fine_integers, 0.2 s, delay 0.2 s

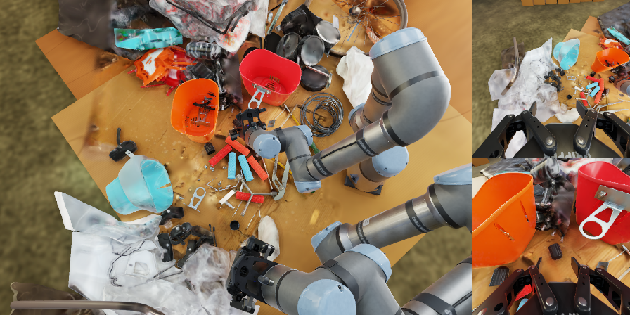R 523 -232 68, 41 -46 -79, -78 -62 -5, 67. L 375 270 434, 49 0 -87, -4 -100 -2, 88. Camera 380 249 1213, 10 -29 -95, -95 -32 0
52323,-23222,6773,24786,-12151,8848,6690,37460,26997,43391,-30323,677,-7896,8759

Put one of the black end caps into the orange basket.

53604,-24703,4251,24785,-12190,8865,6710,37460,26997,43390,-30323,676,-7896,8760
